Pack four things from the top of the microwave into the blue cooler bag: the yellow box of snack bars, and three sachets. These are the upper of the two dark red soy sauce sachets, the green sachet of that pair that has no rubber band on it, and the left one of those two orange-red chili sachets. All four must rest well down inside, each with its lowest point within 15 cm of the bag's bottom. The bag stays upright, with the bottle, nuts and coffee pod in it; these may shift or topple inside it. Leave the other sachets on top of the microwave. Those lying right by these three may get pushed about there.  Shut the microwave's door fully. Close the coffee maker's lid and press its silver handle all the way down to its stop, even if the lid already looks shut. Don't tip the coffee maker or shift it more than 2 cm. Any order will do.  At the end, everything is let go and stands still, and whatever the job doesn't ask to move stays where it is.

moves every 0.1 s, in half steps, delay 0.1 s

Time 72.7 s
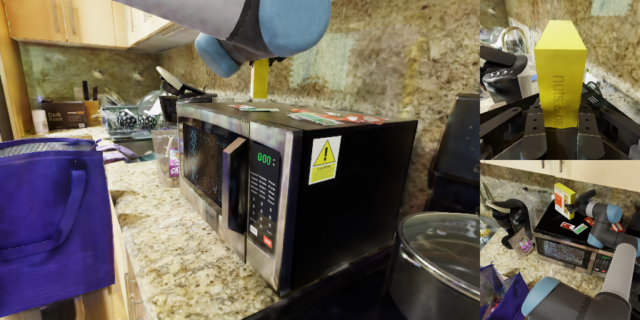C516 R512486429497534594600500503028

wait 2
R475492486499504504490
R452484470497506507490
R411474447494510515490
R377466431489514522490
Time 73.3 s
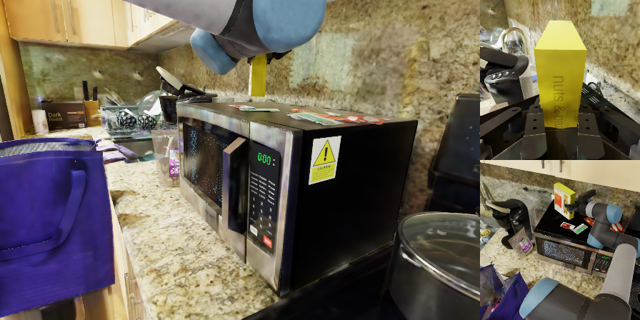C516 R508484427498535594600502502028

R340464427485518533490
R312466427478522543490
R288474443472524553490
R272480461468526563490
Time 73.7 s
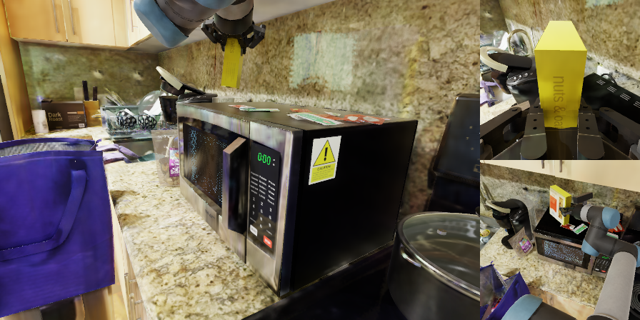C516 R492479419500539592599513495028

R263488479462528569490
R259494490458528572490
R256500497452528571490
R253502503450528572490
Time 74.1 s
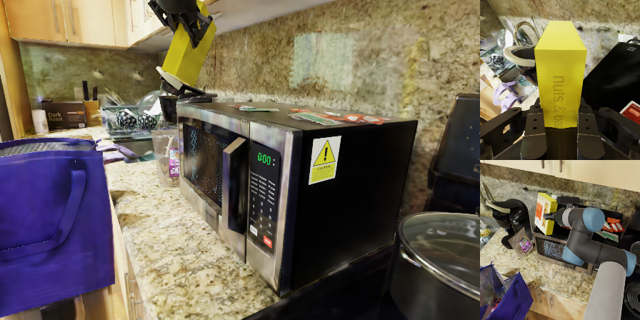C516 R461476416497554584589540478028

R253510505442530569490
R253514509438530568490
R254522512432532563490
R255526514427534559490
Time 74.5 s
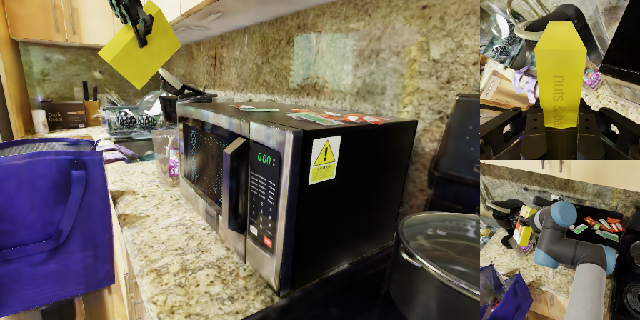C516 R432477417488570570571556457028

R256534517420536550490
R259540520416538544490
R261544521412538532490
R262548523409538522490
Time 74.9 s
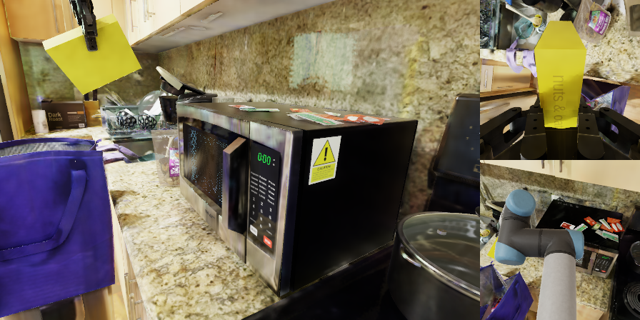C516 R403480420480586547550550430028

R267558523413538508490
R270566525415536498490
R300602521427532488490
R327634517438526484490
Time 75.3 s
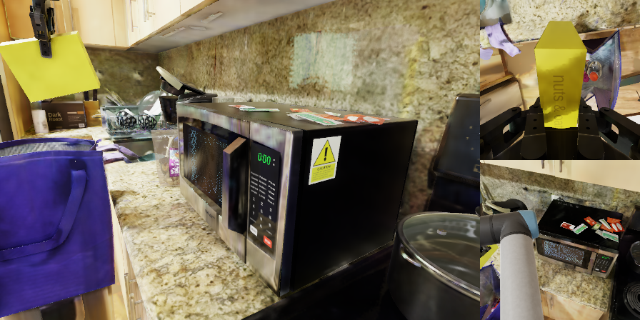C516 R376486423481597517535523409028

R377672511457518485490
R419698509472510489490
R454716503483506493490
R474728500491502496490
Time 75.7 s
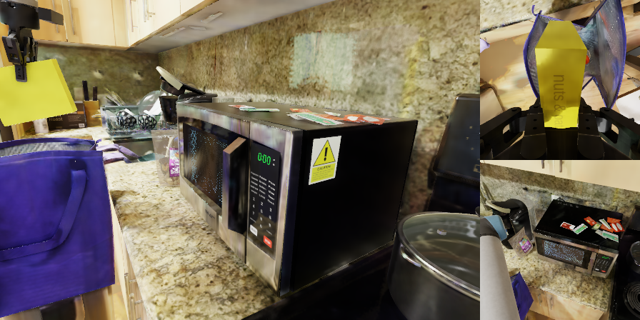C516 R362506425487599502529506405028

R486732499494500498490
R491736496
R493736495
R494738493
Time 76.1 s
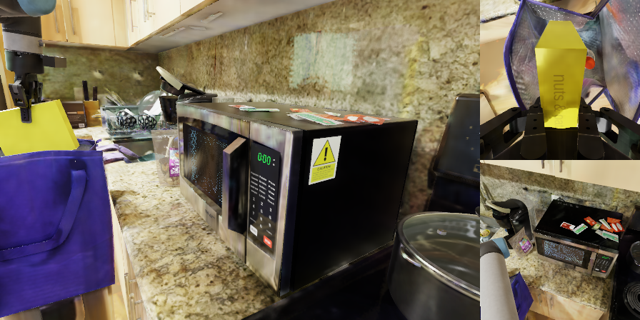C516 R360532425488599501529504404028

R495730491
R495724491
R495704491
R495688491
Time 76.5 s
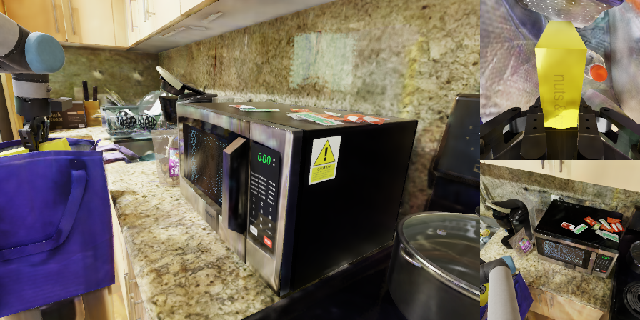C516 R360558425488599501529504404028

R495674491
R495664491
R496644490
R496626490
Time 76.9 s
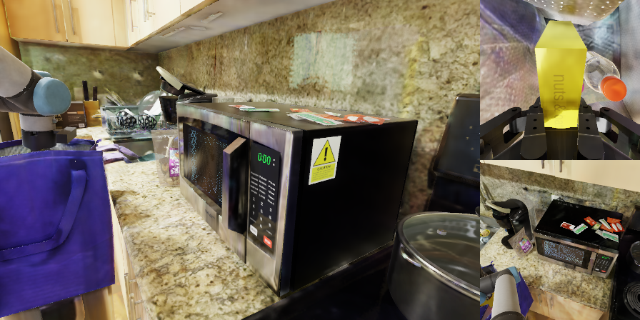C516 R360577425488599501529504404028

R496592490
R496562490
R495540491
R495526491
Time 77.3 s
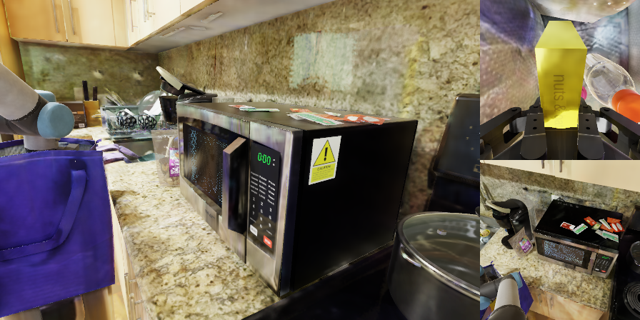C516 R360586425488599501529504404028

R495520491
R496518490
R496516490
R497512492
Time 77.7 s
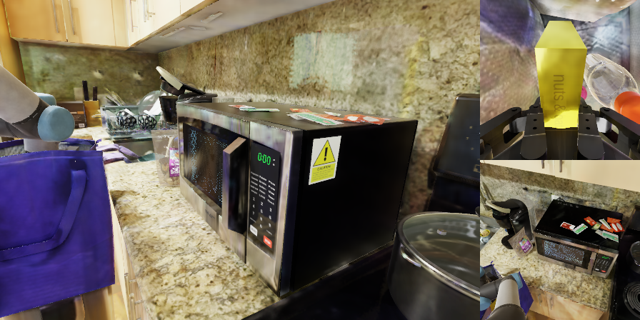C516 R360588425488599500529504404028

R499508493
R500504496
R500502496
hold
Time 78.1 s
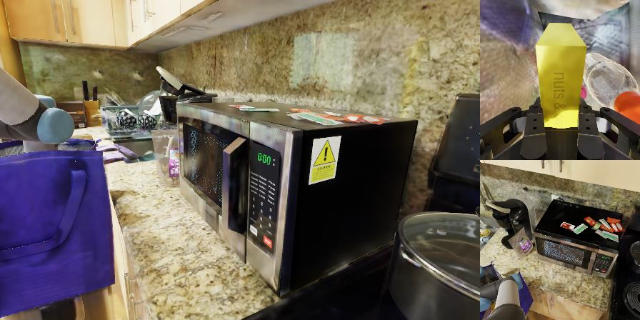C516 R360589424488599500530503405028

hold
hold
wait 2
R500500500499502502527
R500500500499502502527
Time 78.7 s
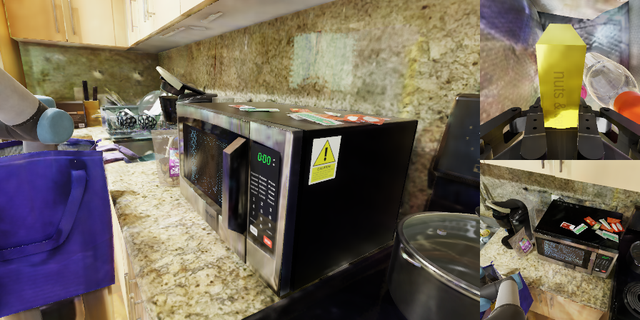C516 R360589424488599500530503405028

R500500500500500500527
R500498500500500500527
R502498501500500500525
R502496501500500500512
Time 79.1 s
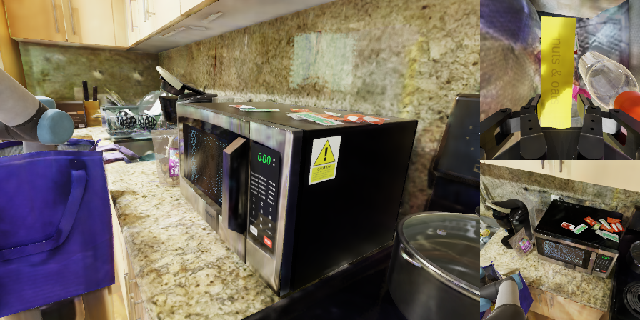C516 R360589424488599499529503404055

R502496501
R502496501
R501496503
R501496503
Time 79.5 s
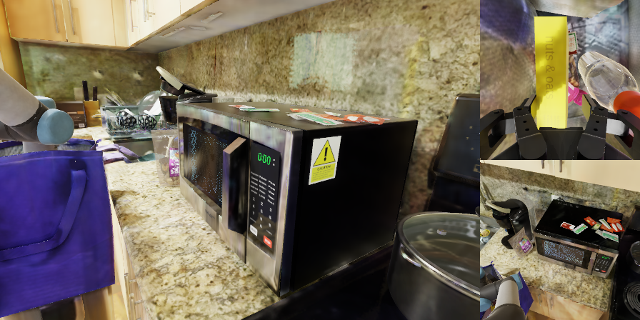C516 R360589424488599499529503404055

R501496503
R501496503
R503496503
R501496503
R501496503
R501496503
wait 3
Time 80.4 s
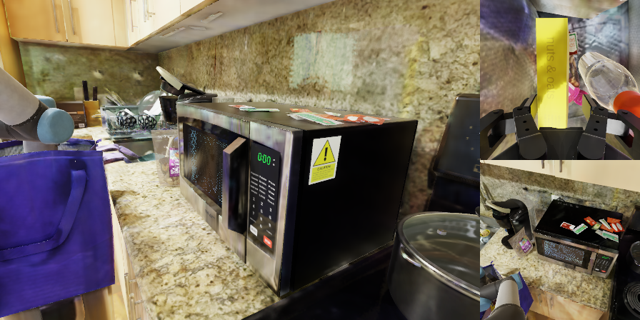C516 R360589424488599499529503404055

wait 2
R500474500
R500446500
R500402500
R500366500
R501328498
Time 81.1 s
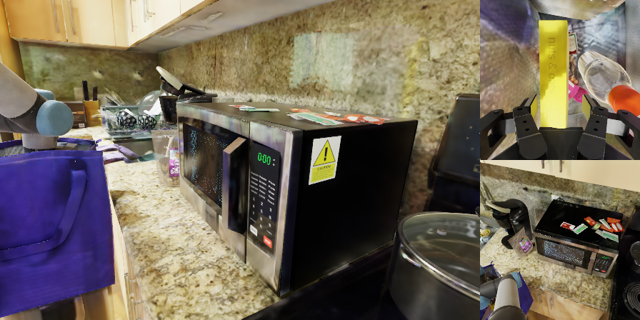C516 R360581424488599499529503404055

R501298498
R501278498
R501266498
R502260501503496497500
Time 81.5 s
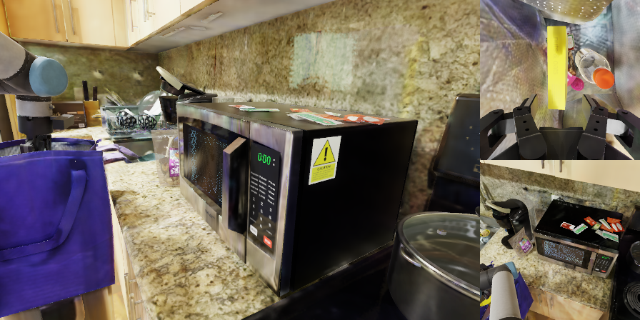C516 R360557425488599499529503404055

R506256502507492494500
R509254506513488490500
R510252508516484487500
R522254522523480481500
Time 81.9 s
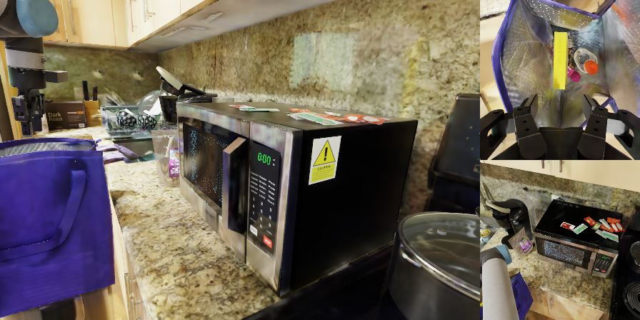C516 R361527426490600502532505406055

R531258536527478476500
R557278568534472468500
R578298596540468460500
R604336628545466451500
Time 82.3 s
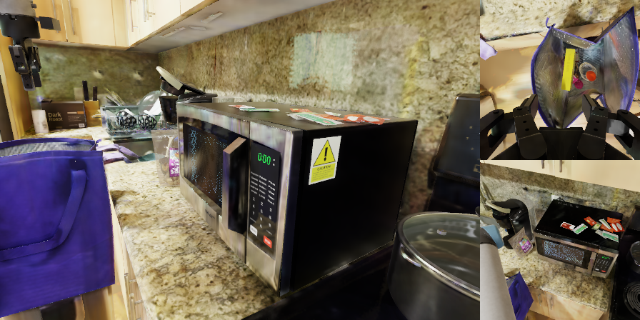C516 R366499431500599514542513410055

R625370651548466444500
R643406671549468438500
R655432683548470433500
R661450689547474431500
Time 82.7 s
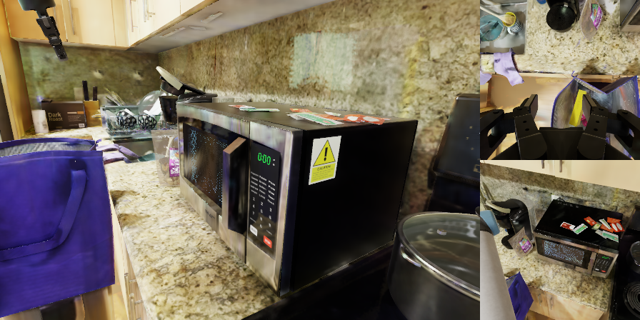C516 R381483450519591536559518421055

R664460693544478427500
R662466692542484426500
R661468689540488428500
R649474676534494432500
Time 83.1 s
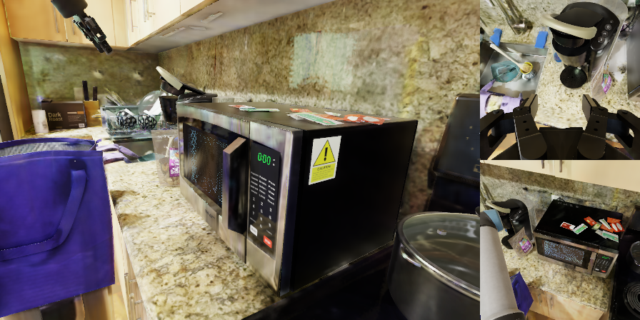C516 R401477473540574555570513430055

R639476663530498436500
R616484635523500447500
R599488613520502456500
R568496577512502470500
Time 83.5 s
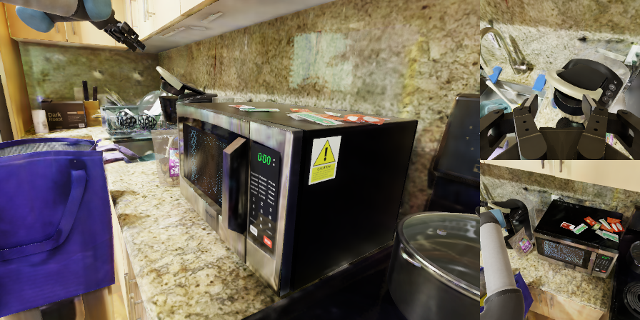C516 R417473492556554563573504432055

R543502549507502481500
R523508529504502491500
R511510515
R507512509
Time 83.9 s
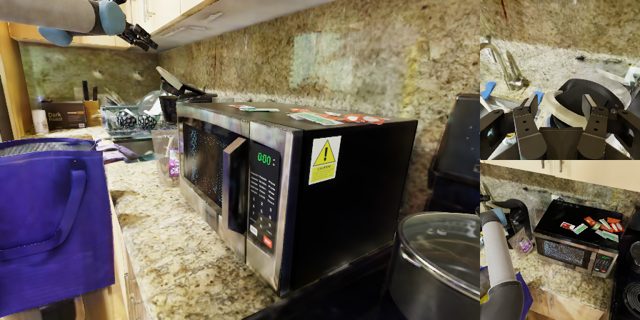C516 R422472497560548565573500432055

R504512506
R503510503
R501508503
R500504500
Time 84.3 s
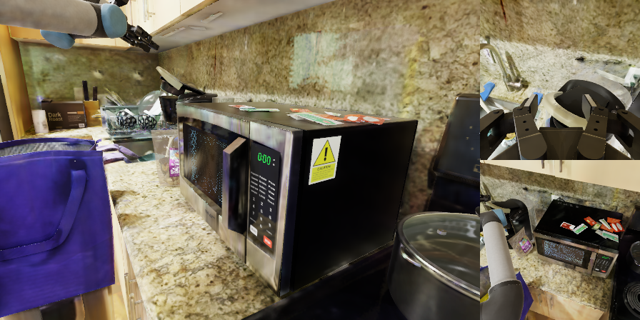C516 R422473498560547564573500432055

hold
hold
hold
R508514507500498500460
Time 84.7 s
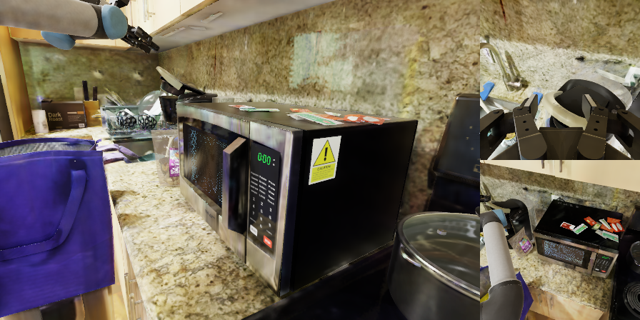C516 R422474498560547564573500431055

R516528515500498500460
R522548520500498500460
R527562524
R516570519500500500460
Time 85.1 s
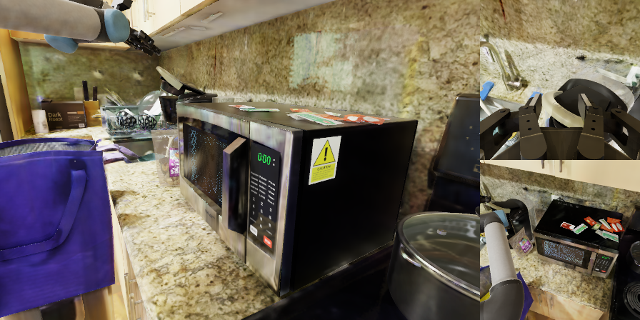C516 R424477500560547565573500432032

R504576512500500500467
R489580506500500500481
R476584501500500500485
R468588498500500500490
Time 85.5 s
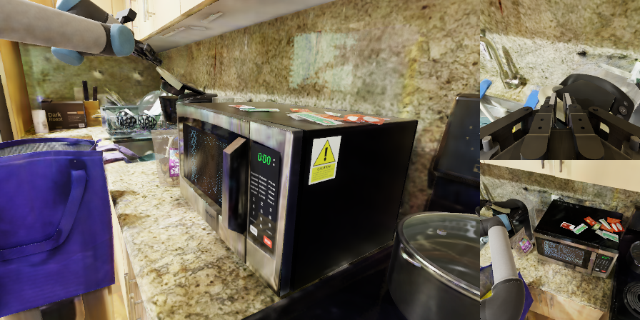C516 R425485501560547565573500432002

R465594497
R467594497
R469594496
R475588499
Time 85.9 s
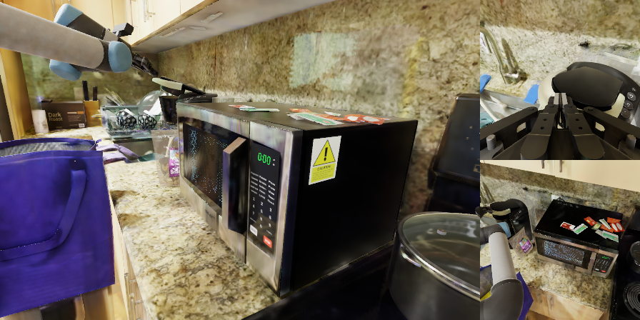C516 R422496500560546565573500432001

R479586498
R483578500
R485572500
R488556502
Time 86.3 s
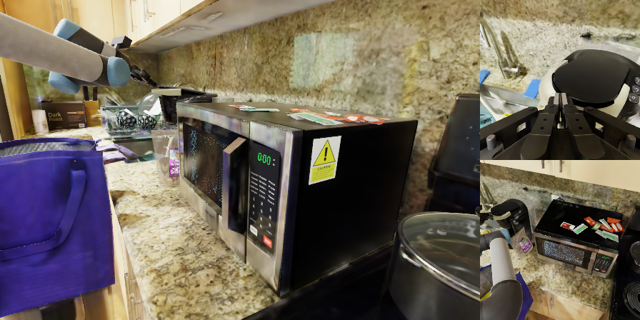C516 R420504500561546565573500432001

R489540500
R491528501
R491520501
R493514501
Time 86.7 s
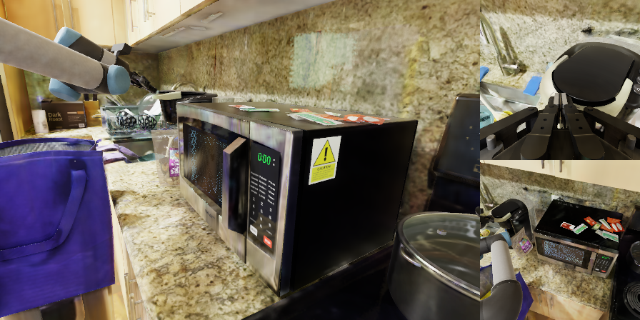C516 R420508500561546565573500432001

R493512501
R493510501
R493508501
R495508502
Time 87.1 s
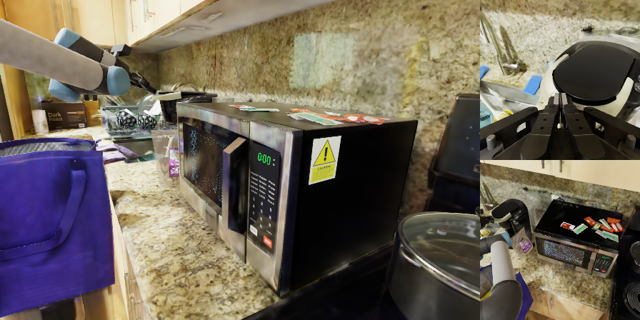C516 R419508500560546565573500432001

R496508500
R497508501
R497508501
R497506501
R497506501
R499506502
R499506502
R499506502
R499506502
R499506502
R499506502
R490476494497500501540
R481444488497500501540
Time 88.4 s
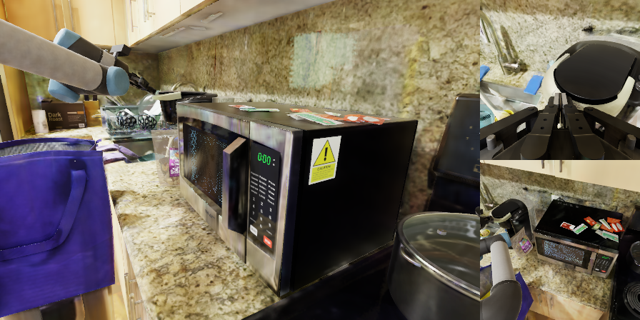C516 R419509500560546565573500432001

R458416464497500501540
R439386441500500500540
R426376421501500498540
R419376405503500499540
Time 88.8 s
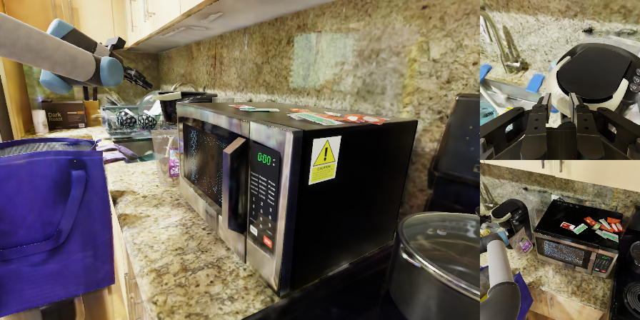C516 R413501496560548564573500432037

R426392410503500499540
R435406416503500499540
R454428438503500499539
R471448458503500499527
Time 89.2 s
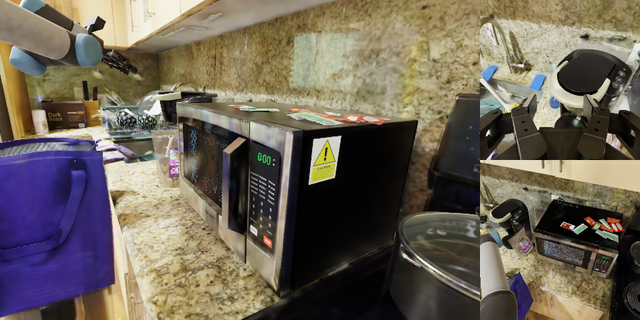C516 R405490486560548564573499432071

R486462475503500499513
R495472485503500499505
R499476491
R500478494
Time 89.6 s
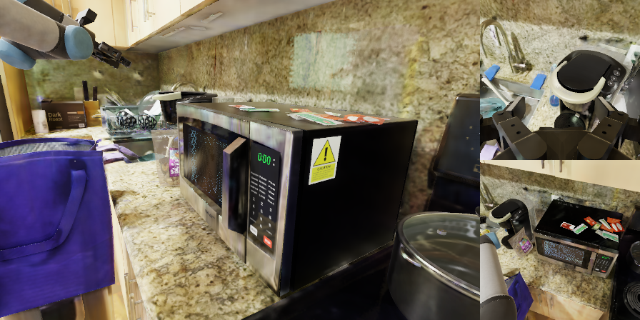C516 R403488484560548564573499432085

R500480496
R501484496
R501490498
R500496500
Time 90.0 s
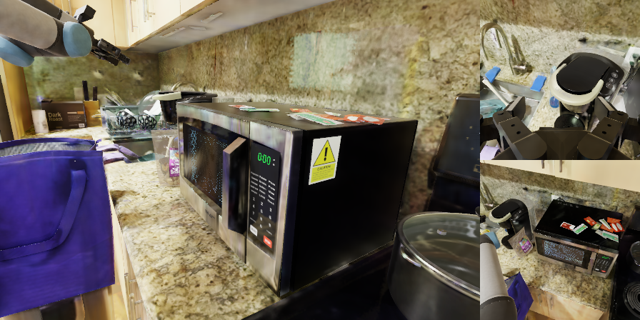C516 R403486483560547565573500432085

hold
hold
hold
hold
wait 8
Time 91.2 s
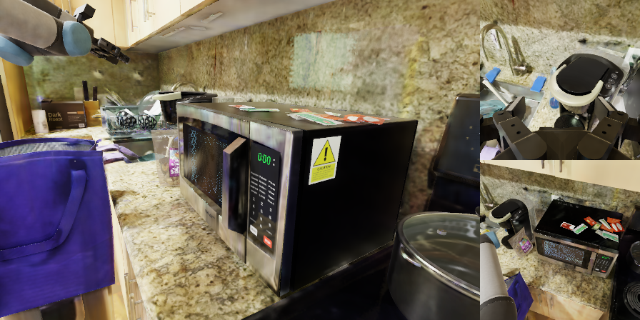C516 R403486483560547565573500432085

hold
hold
hold
hold
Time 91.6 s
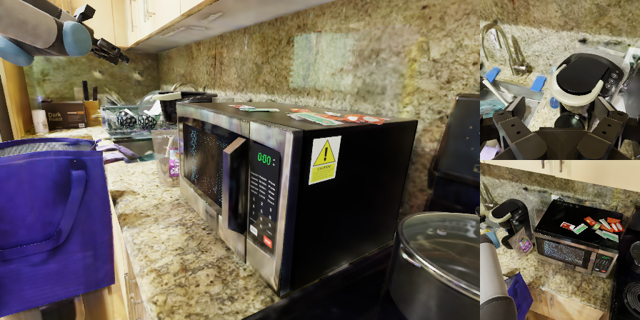C516 R403486483560547565573500432085

hold
hold
hold
hold
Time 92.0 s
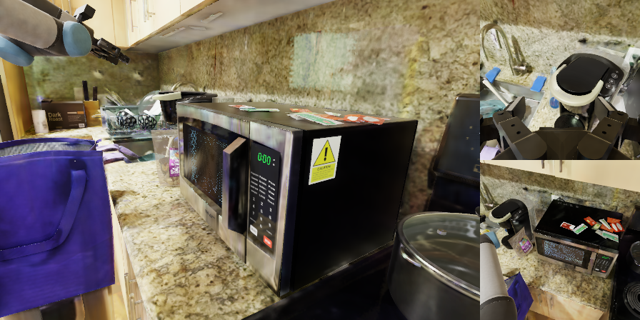C516 R403486483560547565573500432085

done
